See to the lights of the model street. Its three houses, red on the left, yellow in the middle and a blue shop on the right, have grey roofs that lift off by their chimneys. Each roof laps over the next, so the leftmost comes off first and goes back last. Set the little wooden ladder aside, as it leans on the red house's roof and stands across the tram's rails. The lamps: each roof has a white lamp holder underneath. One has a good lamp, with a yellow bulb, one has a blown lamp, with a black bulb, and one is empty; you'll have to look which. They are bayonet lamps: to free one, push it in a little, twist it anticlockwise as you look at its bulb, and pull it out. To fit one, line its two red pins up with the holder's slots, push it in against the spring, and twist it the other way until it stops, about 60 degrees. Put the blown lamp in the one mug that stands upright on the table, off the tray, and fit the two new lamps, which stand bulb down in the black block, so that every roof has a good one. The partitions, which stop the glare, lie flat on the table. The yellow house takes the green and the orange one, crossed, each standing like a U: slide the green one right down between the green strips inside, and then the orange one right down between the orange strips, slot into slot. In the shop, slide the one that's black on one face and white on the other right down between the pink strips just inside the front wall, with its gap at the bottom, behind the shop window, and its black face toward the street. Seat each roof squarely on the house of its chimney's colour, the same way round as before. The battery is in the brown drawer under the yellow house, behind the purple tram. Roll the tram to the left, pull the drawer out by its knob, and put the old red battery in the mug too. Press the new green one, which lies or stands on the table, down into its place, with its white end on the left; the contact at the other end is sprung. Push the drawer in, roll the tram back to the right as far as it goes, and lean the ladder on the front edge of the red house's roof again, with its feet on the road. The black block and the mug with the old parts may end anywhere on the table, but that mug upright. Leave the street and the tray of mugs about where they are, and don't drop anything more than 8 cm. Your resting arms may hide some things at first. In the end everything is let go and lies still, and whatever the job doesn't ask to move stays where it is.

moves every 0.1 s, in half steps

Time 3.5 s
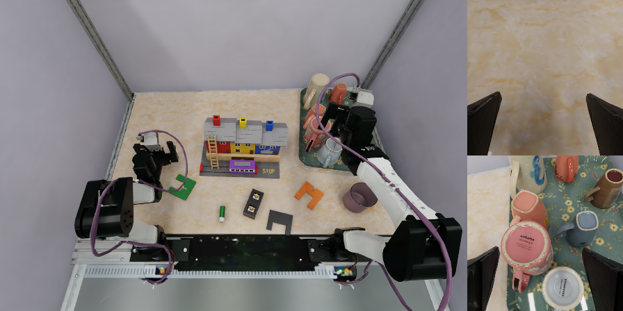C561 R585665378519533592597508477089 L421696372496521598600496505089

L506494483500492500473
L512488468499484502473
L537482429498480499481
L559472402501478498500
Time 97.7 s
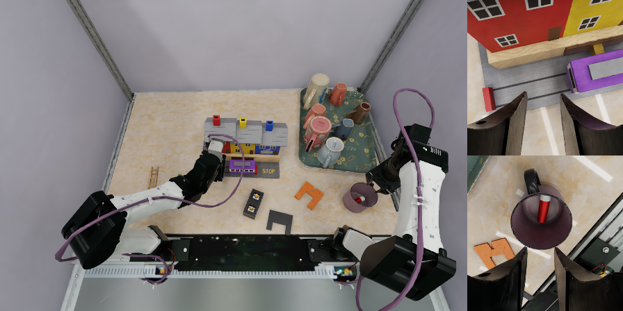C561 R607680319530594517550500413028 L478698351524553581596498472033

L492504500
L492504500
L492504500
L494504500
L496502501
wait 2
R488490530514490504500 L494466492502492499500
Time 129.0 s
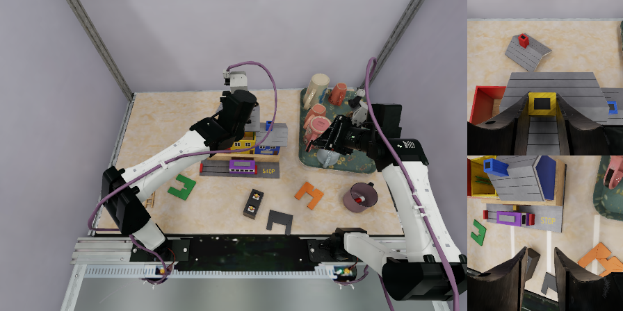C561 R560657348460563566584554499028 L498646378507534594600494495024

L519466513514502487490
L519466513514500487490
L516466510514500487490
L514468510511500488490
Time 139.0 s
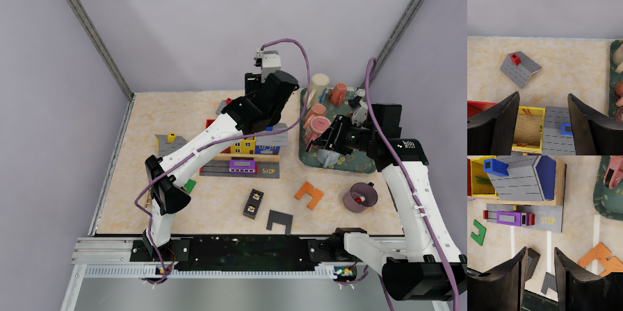C561 R560657348460563566584554499028 L517635381498530596600499502050

L581616403492510482500
L558626412493508486500
L525612461493506494500
L504602507491506502500
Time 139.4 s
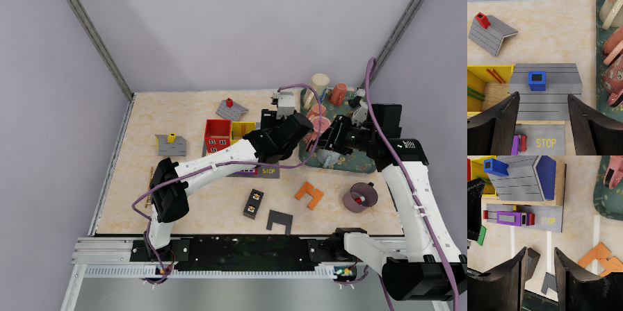C561 R560657348460563566584554499028 L528658369505536593600499495050

L489570526493502504500
L483558527492500506500
L482534512494500509500
L488518497494502509500
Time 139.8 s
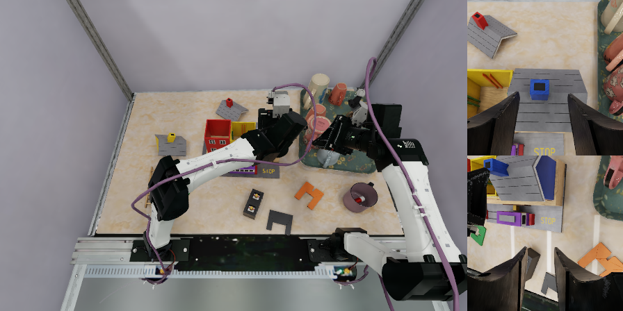C561 R560657348460563566584554499028 L527661373505535593600496496050

L489520493493504511500
L489520493493504511500
L489520493494504509500
L489520493494502509500
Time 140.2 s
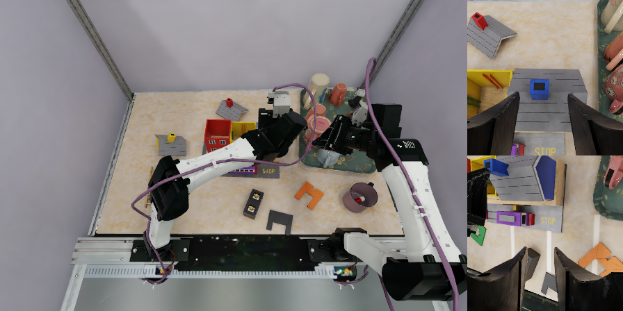C561 R560657348460563566584554499028 L527661373506535593600496495050

L489520493494502509500
L489520493494502509500
L489520493494502509500
L489520493494502509500
L489520493494502509500
L489520493494502509500
L489518493494502509500
L489516495496500507500
L490510497
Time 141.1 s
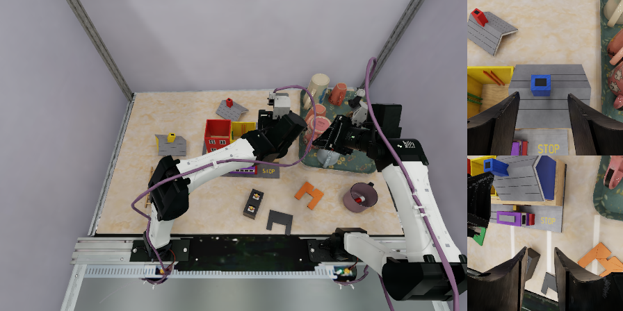C561 R560657348460563566584554499028 L526663372506538593600499494050

L494504498
L494500498
L494500498
L494500500
L494500500
L494498500
L494498498
L494498500
L494498500
L494498500
L496498501
L501510511501500498500
L509522523503502495500
L510536532503500495500
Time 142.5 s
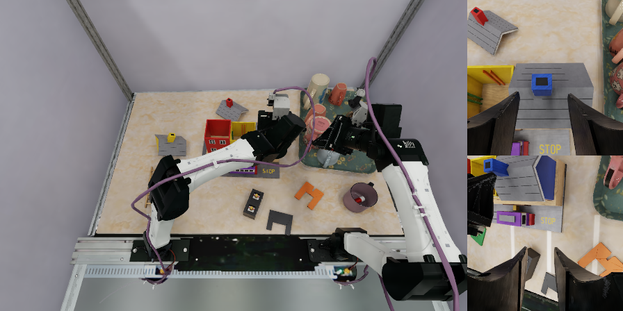C561 R560657348460563566584554499028 L526664373506538592600499494050

L510544540503500495500
L511546538
L511554536501500498500
L509552527
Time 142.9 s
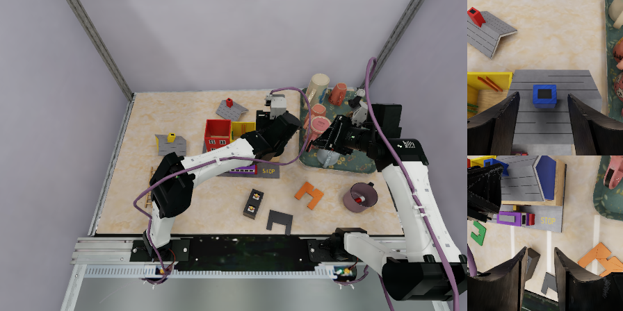C561 R560657348460563566584554499028 L526669377506537593600498495050

L509546523499500502500
L505530514
L502516507499500504500
L503512505
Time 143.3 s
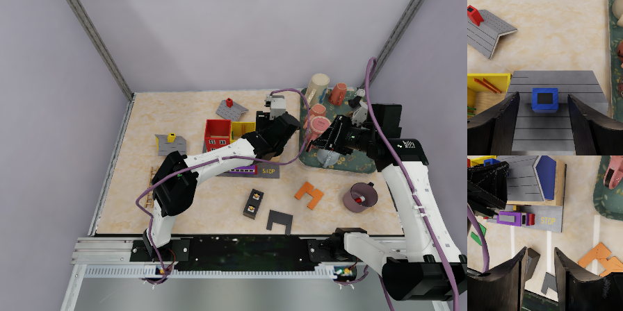C561 R560657348460563566584554499028 L526671379505537593600499495050

L503512505
L503512505
L503512505
L503512505
L503512505
L503510505
L503506505
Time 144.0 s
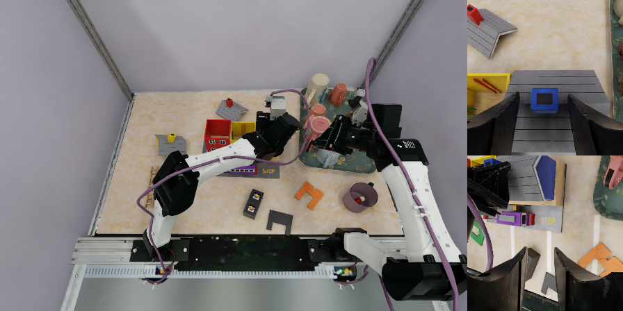C561 R560657348460563566584554499028 L526672379505538593600500495050

L503504503
L501504502
L502504501
L502502501
L502504501
L502504501
L502502501
L502502501
L502504501
L502504501
L502504501500500500460
L502502501500500500460
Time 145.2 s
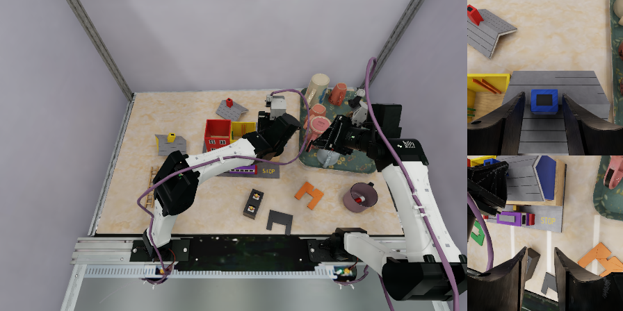C561 R560657348460563566584554499028 L526672379505537593600499494031

L502504501500500500462
L499504502499500502477
L499504502500498500477
L499504502500498500477
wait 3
L499504502
L503464503504498493490
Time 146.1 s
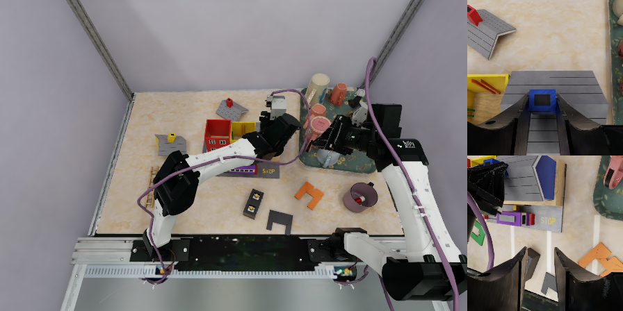C561 R560657348460563566584554499028 L526672379506537593600500494024

L507424506510498486490
L505398505511498480490
L503374505517498475490
L498366501517498473490
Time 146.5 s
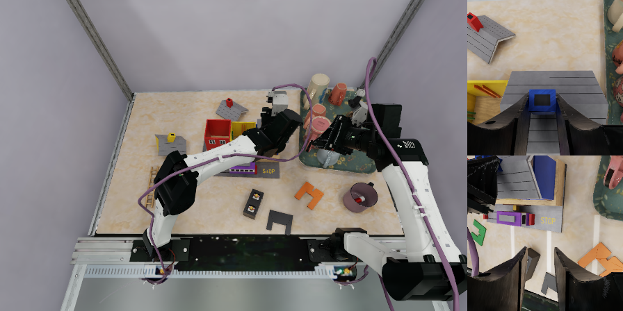C561 R560657348460563566584554499028 L527668380506537593600499494024

L489364495517498475490
L482350491515498475490
L476334488517498473490
L473322485518498470490
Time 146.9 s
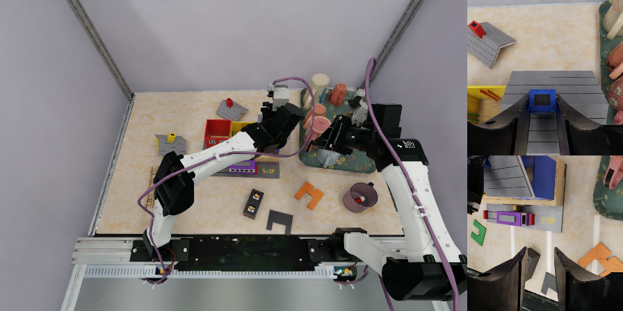C561 R560657348460563566584554499028 L527660380507535593600497494024

L472320482520498470490
L475338485520498470490
L478360488518500472490
L486424492510500484490
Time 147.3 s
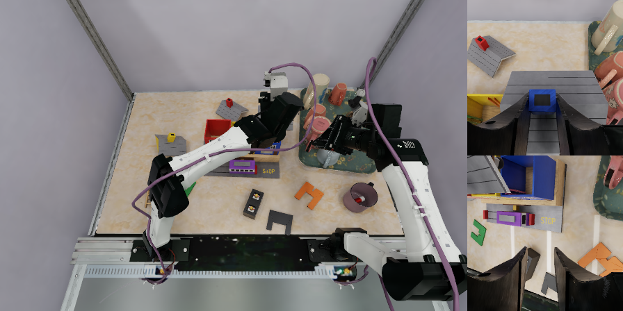C561 R560657348460563566584554499028 L526648380508531595599491494024

L493476494504500493490
L493478494504500493490
L495476495504500493490
L495472495504500491490
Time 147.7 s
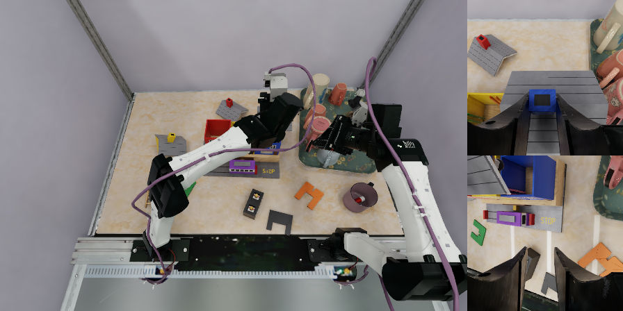C561 R560657348460563566584554499028 L525649379508532594600493494024

L497470497504500491490
L497468497507500489490
L497468497507500489490
L497466497507500489490
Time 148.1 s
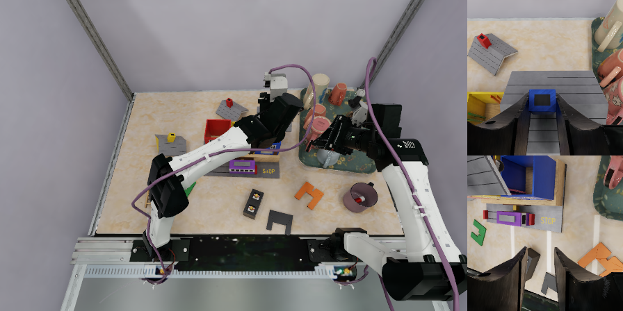C561 R560657348460563566584554499028 L525650379508533594600493494024

L499466498507500489490
L499464498507500489490
L499464498507500489490
L499464498507500489490
L499464498507500489490
L497464497507500489490
R492472506515504506518 L519478499497508462490
R484444512530506512518 L539494500489518437490
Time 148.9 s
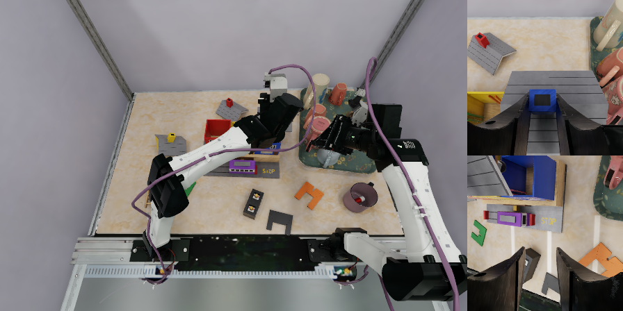C561 R560657348460563567584554499033 L526650379509533594600492494024

R465428507540508521513 L546488506479530406490
R448422503544510530500 L546466508472540383490
R427422487544508544500 L535424501469544370490
R417418477546508555500 L530386489471548362490
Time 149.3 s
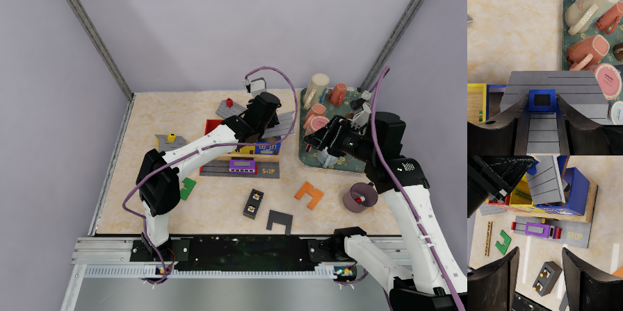C561 R550647344452541578575564513045 L527661383534543583587451490024

R419410461543504567500 L521364460471554364490
R426398450543502575500 L514358438468562368490
R440398445538500578500 L494360410466570377490
R449406443534496577500 L474360392464576385490
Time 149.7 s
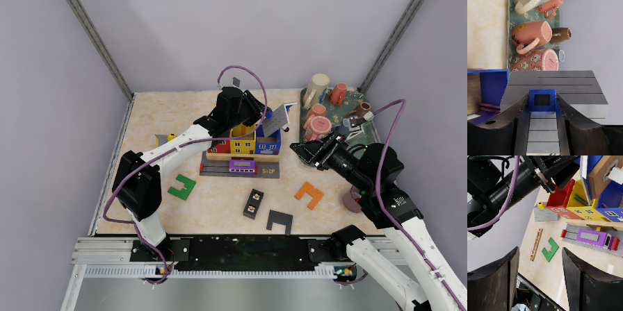C561 R536637332439508579551580531045 L522656380568532566547412494024

R447442480518498556500 L450372375464576400490
R446472519507500535500 L432380365467576411490
R458484543501504519500 L436396378476564432490
R472486546502506509500 L446414395486552449490
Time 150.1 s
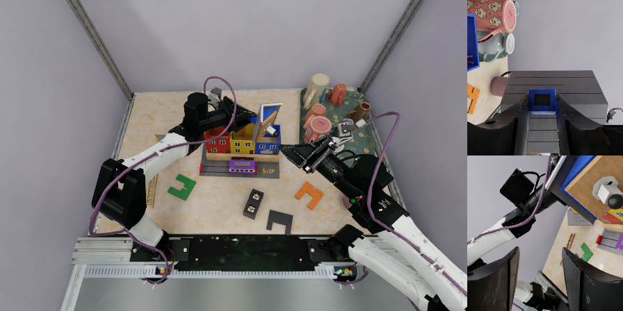C561 R527634331434496575536586536045 L511650369589515543512401509024

R488478532504508507500 L467428421496538466490
R495466519506506508500 L479446439502526478490
R499492512501506504500 L488440458514518485490
R499524512492504498500 L495430470526514488490
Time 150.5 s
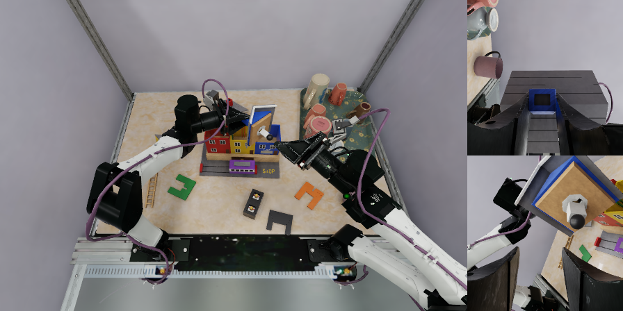C561 R525635334435496576536586535045 L508646364593509535505401512024

R500522508492504498500 L496434474525510490490
R500522508492504498500 L498436475523510490490
R500520508492504498500 L498440477521508491490
R500520508495504497500 L498440477521508491490
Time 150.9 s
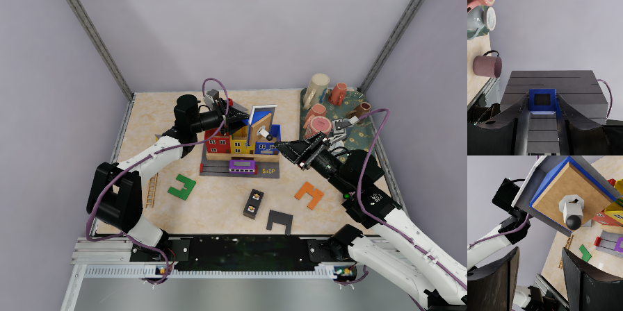C561 R525635334435497576536587535045 L508646364594507534504401510024

R500518508495504497500 L497442479519508490490
R502518509495504497500 L497442479519508490490
R502518509494504498500 L497442479519508490490
R500518508494504498500 L497442479518508492490
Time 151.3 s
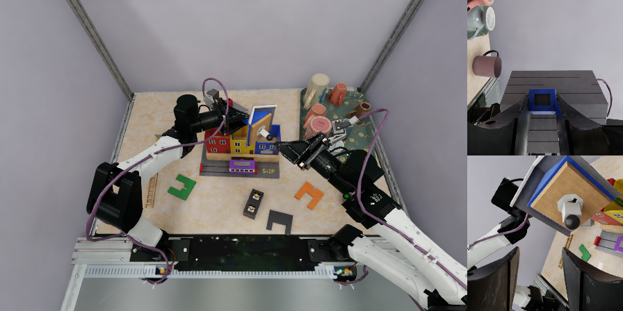C561 R525635334435497576536587534045 L508645364594507533504401509024

R500516508494504498500 L497442479518508492490
R500518508494504498500 L497446481518506492490
R502516509494504498500 L498452483516504494490
R502516509494504498500 L497460487514504493490
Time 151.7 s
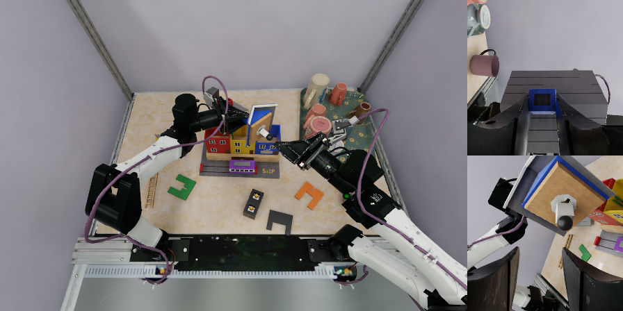C561 R525635334435497576536587534045 L508643363594505532503400507024

R500516508494504498500 L497462487514504495490
R500516508494504498500 L497464487512504495490
R502516509494504498500 L499466487512504495490
R500516508494504498500 L499466487512504495490
R500516508494504498500 L497466487512504495490
R500516508494504498500 L497466487512504495490
R502516509494504498500 L497466487512504495490
R502516509494504498500 L499466487512504495490
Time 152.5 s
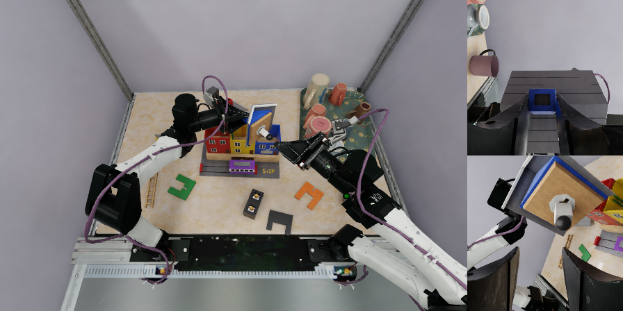C561 R525635334435497576536587534045 L508642363595504532503400506024

R500516506497504497500 L499466487512504495490
R500514506 L497466487512504495490
R500514506 L497468487511504497490
R500514506 L497468487511504497490
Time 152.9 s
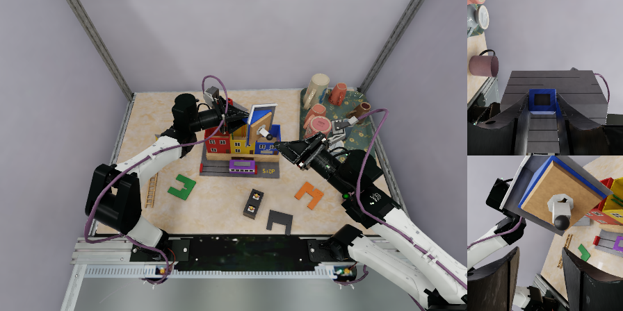C561 R525636334435498576537587533045 L508642362595504532503400506024

R502512507 L497468487509504496490
R500512506 L497468487509504496490
R501510504 L499468487509504496490
R501508504 L499468487509504496490
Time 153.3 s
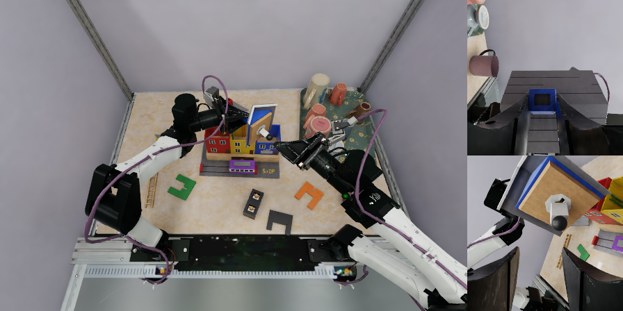C561 R525637334436499577537587533045 L508642362595504532503400506024

R501508504 L497468489509504496490
R501508504 L497468489509504496490
R501508504 L499468489509504496490
R501506502 L499468489509504496490
R501506502 L499466487509504496490
R501506502 L499468489509504496490
R501508504 L499468489509504496490
R501508504 L499468489509504496490
R501506504 L499468489509504496490
R501504502 L499468489509504496490
R501504502 L499470489509502496490
R501504502 L498476491507502496490
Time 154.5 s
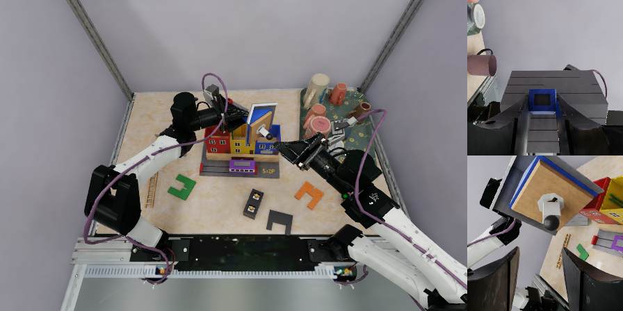C561 R525637335436499577537587532045 L507640362595502531501400503024

R501504504 L500486494
R501504504 L501494498
R501504502
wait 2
R501504502
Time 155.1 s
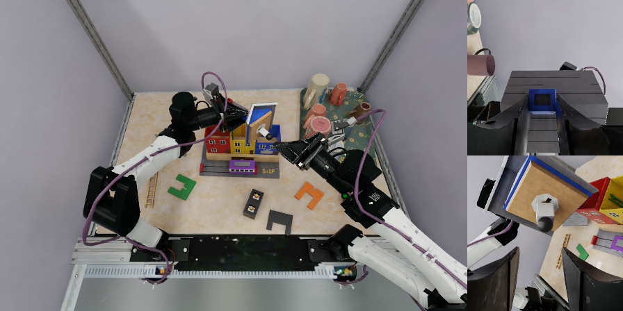C561 R525637335436499577537587532045 L507638361595501530501400501024

R501504502
R501504502
hold
hold
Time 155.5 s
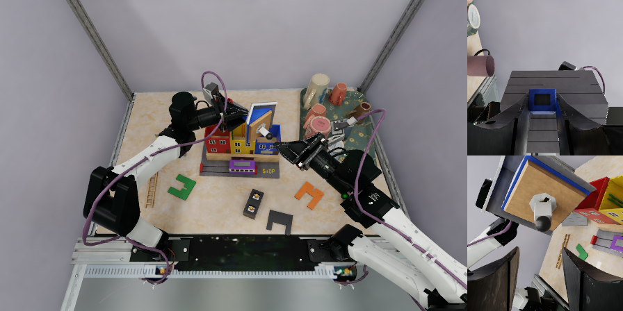C561 R525637335436499577538587532045 L507638361595500531500400500024

hold
L500504500
R495466511509502506500 L500504500
R489432520517502513500 L500504500
R479430532517502513500 L500504500
R474426539517500513500 L500504500
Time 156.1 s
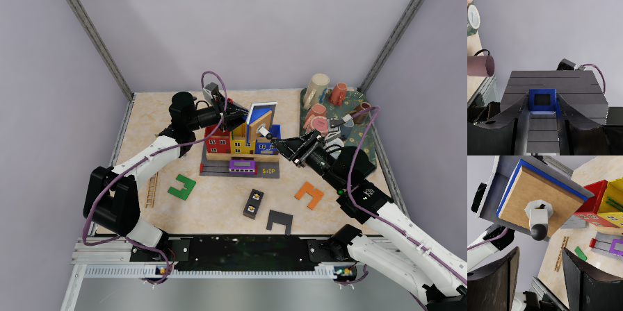C561 R523638339437500578538587531045 L507638361595500531500400500024

R473426532517500513500 L500504500
R474430528517500513500 L500504500
R478430523517500513500 L500504500
R478432523517498513500 L500504500
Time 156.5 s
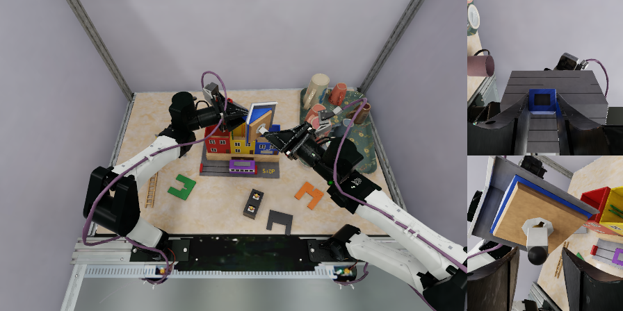C561 R519638344437500578539587531045 L507638361595500531500400500024

R480438520516498510500 L500504500
R484442514514498510500 L500504500
R490470506507498504500 L500504500
R494498500500498500500 L500504500
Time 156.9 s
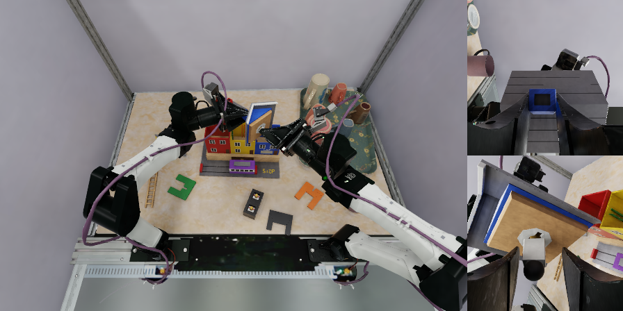C561 R517639347437501578539587530045 L507638361595500531500400501024

R495496497 L500504500
R495494497 L500504500
R495494497 L500504500
R497494497 L500504500
R497494497 L500504500
R497494497 L500504500
R497494497 L500504500
R497494497 L500504500
R499494498
R499494498
R499494498
R498494499
R498494499
R499494498
R499494498
R499494498
R499492498
R499494498
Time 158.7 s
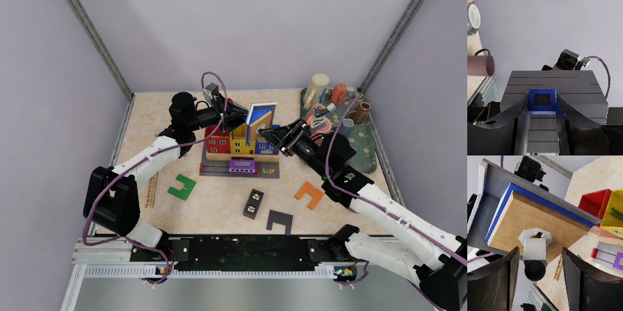C561 R517639347437501578539587530045 L507638361595501531500400501024

R499492498500500500460
R499492498500500500460
R499492498500500500467
R500494500500500500479 L500496500
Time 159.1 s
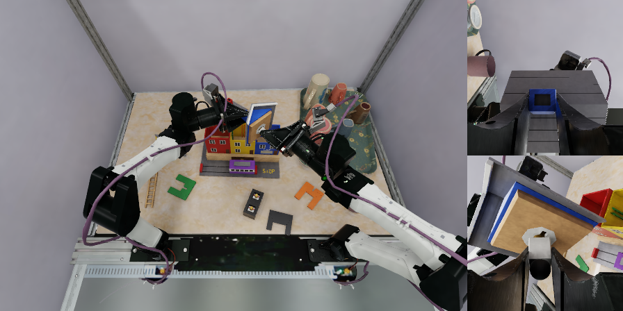C561 R516639347437501577539587530022 L507639361595501531501400501024

R500494500500500500479 L500496500
R500494500500500500479
R500494500
R500494500
R500494500
R500494500 L500496500
R500494500
R500494500
R500494500 L503496497
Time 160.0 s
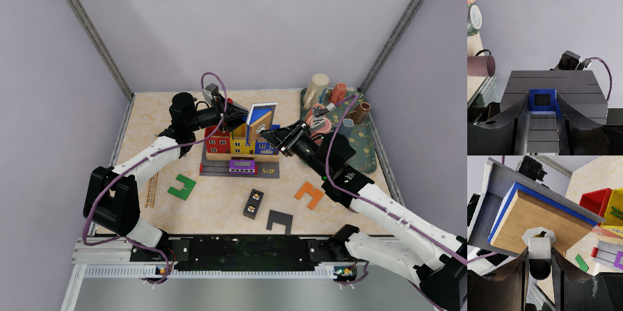C561 R516639347437502577539587530022 L507639361595501531501400501024

R500494500 L508496494502502501490
R500496500 L511496490502504501490
R500496500 L511496488
R500496500 L508496492
R500494500 L508496492
R500494500 L508496492
R500496500 L508496492
R500496500 L508496492
R500494500 L508496492
R500494500 L508496492
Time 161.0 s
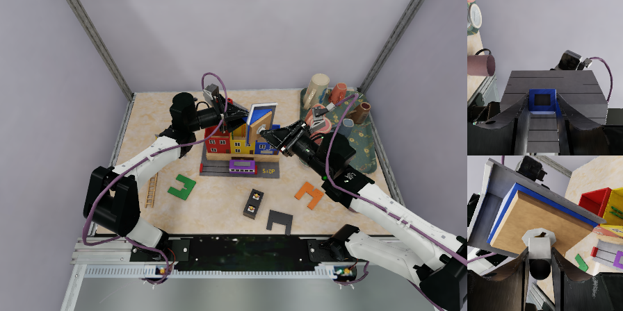C561 R516639347437502577539587530022 L508639361595501531501400502024

R500494500 L506494493
R500494500 L503494497
R500494500 L503494497
R500494500 L503494497
R500494500 L503494497
R500494500 L503494497
R500494500 L503494497
R500494500 L503494497
R500494500 L503494497
R500494500 L503494497
R498496499 L501496496
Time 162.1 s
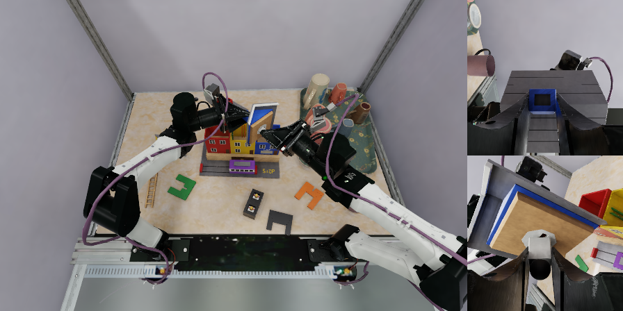C561 R517639347437502578539587530022 L508638361595501531501400501024

L501498496
L501500496
L501500496
L501500496
L501500496
L501500496
L501500496
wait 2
R503492503521500481490
R505486505542502459490
R506476508561504439490
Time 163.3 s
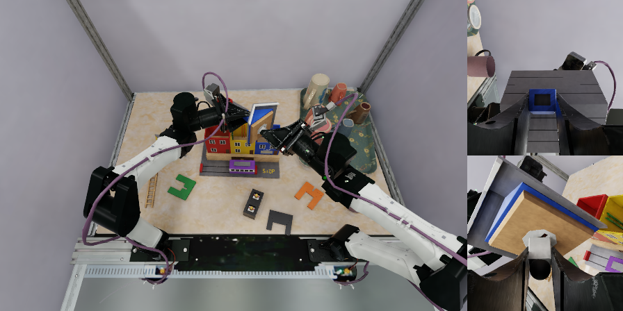C561 R517638347437500577547580538022 L508638361595501531501400501024

R506468508572506428490 L499500496
R508468508576508422490 L499500496
R508470508578510423490 L501504496
R509468506577510427490 L501508496
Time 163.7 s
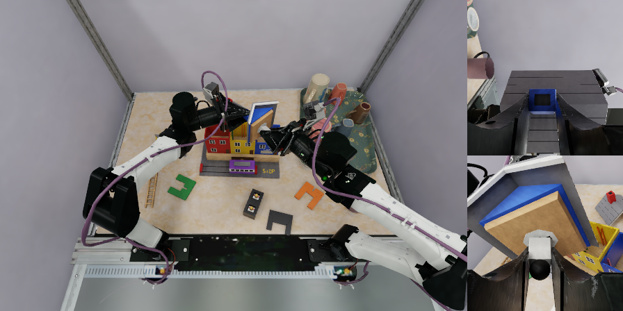C561 R516637347436498577569542558022 L508637361595500532500400499024

R509464506576510431490 L501510496496504501490
R507460506566508445490 L501510496496504501490
R505454503559508457490 L501510496496504501490
R503452503543506476490 L501510496496504501490
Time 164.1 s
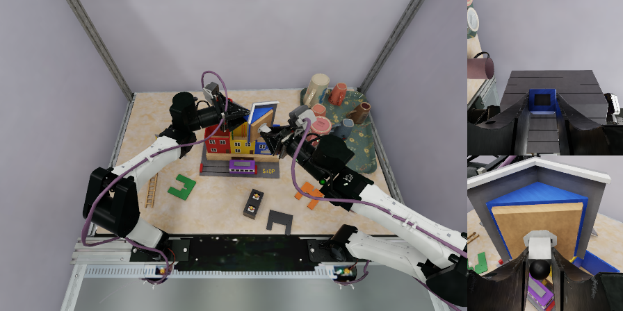C561 R516637347435497576576503565022 L508637361595500532500400499024

R502452501531504492490 L501510496496504501490
R500484500511502499490 L501510496496504501490
R501514498498502501490 L501512496495504503490
R501514498 L501512496495504503490
